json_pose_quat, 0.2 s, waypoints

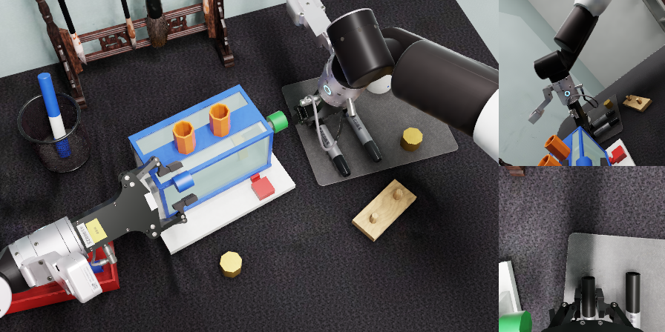R 601 -197 20, 30 3 -95, 9 -100 -1, 17. L 487 42 132, 27 -96 -5, -73 -17 -66, 40. Camera 119 59 840, 46 -14 -88, -29 -96 0
{"right": {"position": [0.601, -0.197, 0.020], "rotation": [0.010, -0.987, -0.041, -0.154], "gripper": 0.017}, "left": {"position": [0.487, 0.042, 0.132], "rotation": [0.196, 0.384, -0.615, 0.660], "gripper": 0.040}}

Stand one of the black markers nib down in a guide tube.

{"right": {"position": [0.597, -0.198, 0.029], "gripper": 0.000}, "left": {"position": [0.479, 0.064, 0.133], "rotation": [0.208, 0.395, -0.600, 0.664]}}
